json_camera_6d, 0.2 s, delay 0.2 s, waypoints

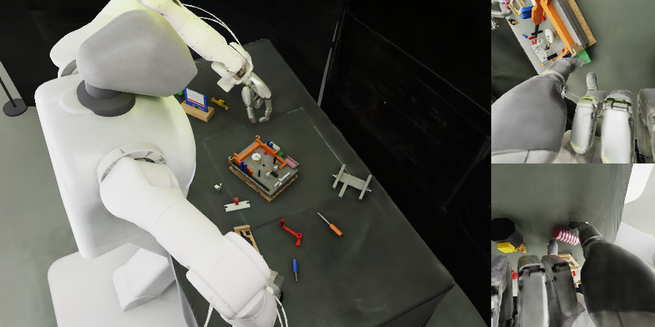R 25 341 1260, -10 47 88, -68 61 -40, 32, tips -50 -75 199, -47 -116 198, -27 -77 97, -8 -79 92, 11 -86 81. L 40 -145 1538, -7 96 27, 72 -14 68, 20, tips -46 79 194, -46 107 193, -27 78 98, -5 79 94, 13 85 84. Camera 1223, 1 -61 -80
{"right": {"position": [0.025, 0.341, 1.260], "rotation": [0.726, 0.639, -0.255, -0.680, 0.612, -0.404], "gripper": 0.032, "thumb": [-0.050, -0.075, 0.199], "index": [-0.047, -0.116, 0.198], "middle": [-0.027, -0.077, 0.097], "ring": [-0.008, -0.079, 0.092], "little": [0.011, -0.086, 0.081]}, "left": {"position": [0.040, -0.145, 1.538], "rotation": [-0.694, -0.246, 0.677, 0.716, -0.138, 0.684], "gripper": 0.020, "thumb": [-0.046, 0.079, 0.194], "index": [-0.046, 0.107, 0.193], "middle": [-0.027, 0.078, 0.098], "ring": [-0.005, 0.079, 0.094], "little": [0.013, 0.085, 0.084]}}

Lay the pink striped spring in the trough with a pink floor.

{"right": {"position": [0.025, 0.342, 1.264], "rotation": [0.730, 0.635, -0.252, -0.676, 0.615, -0.406], "gripper": 0.015, "thumb": [-0.047, -0.083, 0.196], "index": [-0.044, -0.107, 0.196], "middle": [-0.027, -0.077, 0.097], "ring": [-0.008, -0.079, 0.092], "little": [0.011, -0.086, 0.081]}, "left": {"position": [0.041, -0.145, 1.538], "rotation": [-0.694, -0.247, 0.677, 0.716, -0.137, 0.684], "gripper": 0.023, "thumb": [-0.045, 0.079, 0.194], "index": [-0.046, 0.106, 0.193], "middle": [-0.027, 0.078, 0.098], "ring": [-0.005, 0.079, 0.094], "little": [0.013, 0.085, 0.084]}}
